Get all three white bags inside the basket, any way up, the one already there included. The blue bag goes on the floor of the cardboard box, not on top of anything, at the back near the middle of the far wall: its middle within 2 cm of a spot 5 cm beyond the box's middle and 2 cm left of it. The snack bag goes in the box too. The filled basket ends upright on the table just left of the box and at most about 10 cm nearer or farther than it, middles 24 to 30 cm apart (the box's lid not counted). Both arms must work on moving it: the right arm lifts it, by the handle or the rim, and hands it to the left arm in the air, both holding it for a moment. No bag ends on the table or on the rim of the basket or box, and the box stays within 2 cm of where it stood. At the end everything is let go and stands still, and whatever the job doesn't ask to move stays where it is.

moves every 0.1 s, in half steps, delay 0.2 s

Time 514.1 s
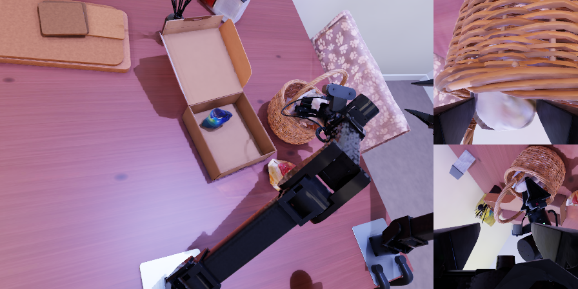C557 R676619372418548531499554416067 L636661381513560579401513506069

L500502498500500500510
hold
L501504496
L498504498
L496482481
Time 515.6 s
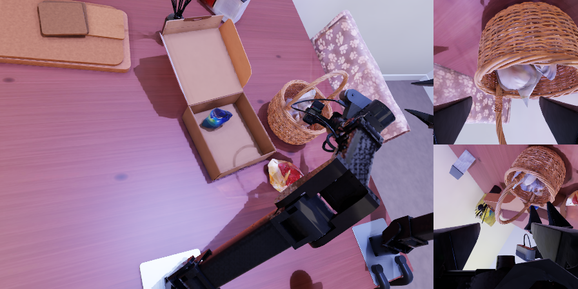C557 R676619372418548531499554416067 L634652362524570567407497536080

L502506449488540520500
L502504449489540522500
L502502449490540520500
L504504452490540520500
L504504452490540520500
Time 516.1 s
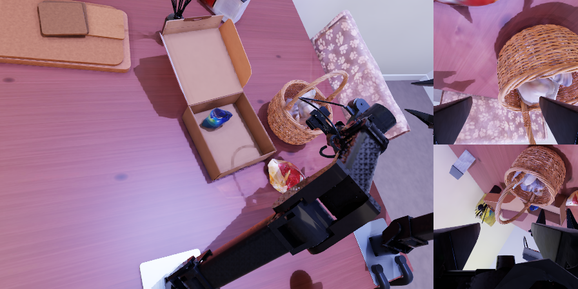C557 R676619372418548531499554416067 L635655350529581552423487563080

L503506454488540520507
L503510454488540520507
L501516457488540520505
L501520457488540520500
L502520460486540520500
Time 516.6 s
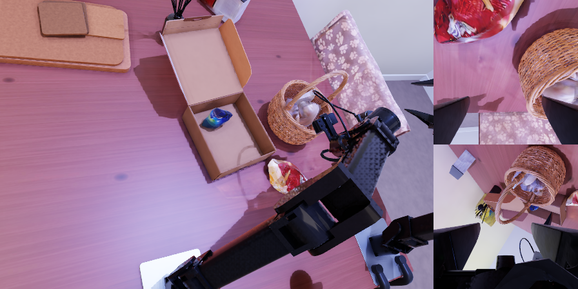C557 R676619372418548531499554416067 L635657340528589537448482583086

L502522462486540520500
L502524462485540521500
L499526463485540521500
L499528465486540520500
L498530469486540520500
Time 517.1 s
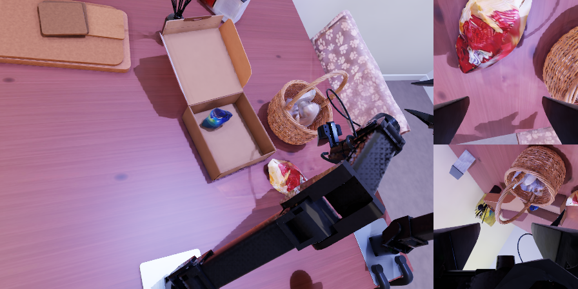C557 R676619372418548531499554416067 L635662333521596521478484596087

L499532473486540520500
L499532473486538520500
L498522479489526514500
L499518484490520510500
L499516487492518509500
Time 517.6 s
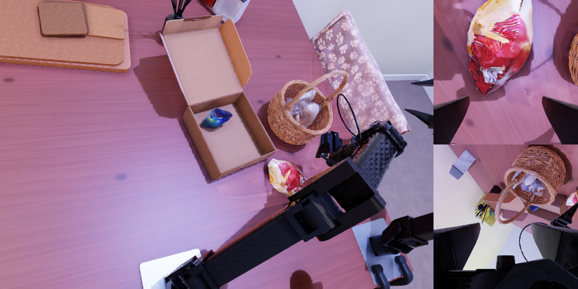C557 R676619372418548531499554416067 L634669328510599508509491599087

L499518487492518509500
L499516487492516509500
L498510489493512507500
L496512491493510507500
L498514491493512507500
